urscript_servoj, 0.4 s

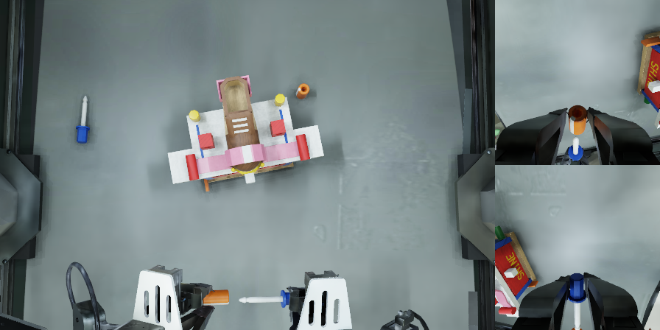R joints 25 10 6 -15 72 -147, -128 -70 147, 20 14 -97, -98 5 -19, 13. L joints -26 3 14 20 59 148, -125 56 163, 15 -36 -92, 99 -2 17, 19. Camera 24 -4 714, 7 0 -100, 0 -100 -1
servoj([0.4381, 0.1682, 0.1060, -0.2654, 1.2507, -2.5688]) # right
rq_move(203) # right
servoj([-0.4507, 0.0485, 0.2484, 0.3452, 1.0235, 2.5801]) # left
rq_move(179) # left

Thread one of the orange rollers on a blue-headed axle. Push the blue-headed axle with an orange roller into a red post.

servoj([0.4355, 0.1686, 0.0978, -0.2783, 1.2558, -2.5651]) # right
rq_move(255) # right
servoj([-0.4504, 0.0518, 0.2321, 0.3467, 1.0288, 2.5854]) # left
rq_move(255) # left
